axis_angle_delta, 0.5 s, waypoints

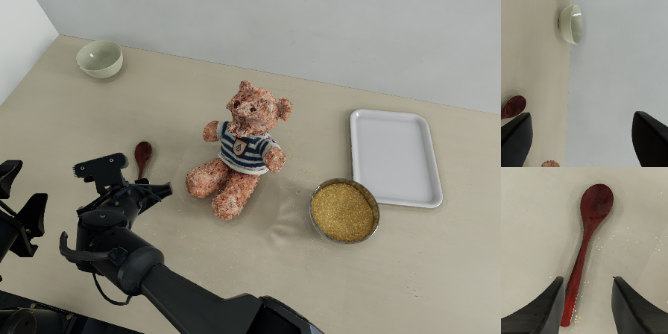R 277 245 80, 58 33 -74, 52 -86 2, 34. L 199 347 208, 93 24 -29, 28 6 96, 71. Camera 101 -42 628, 45 11 -88, 25 -97 0

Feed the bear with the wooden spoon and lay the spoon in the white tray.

right position: 1.6 2.5 -5.7; rotation: 0.65 -0.32 -0.69 0.9; gripper: 3.5
left position: 0.0 0.0 0.0; gripper: 7.0
